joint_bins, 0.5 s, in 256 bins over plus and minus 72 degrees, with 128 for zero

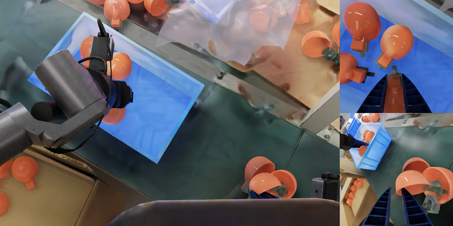R joints -5 -75 77 -115 94 29 89, 206 -174 75, 61 56 -56, 13 -77 -63, 20. L joints -44 37 -54 -85 -143 -65 -141, 444 130 39, 34 -9 -94, -6 -100 7, 26. Camera 122 5 930, 29 -1 -96, -2 -100 0

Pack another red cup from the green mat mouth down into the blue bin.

127 129 128 129 129 127 130 0 133 123 136 130 122 126 134 103
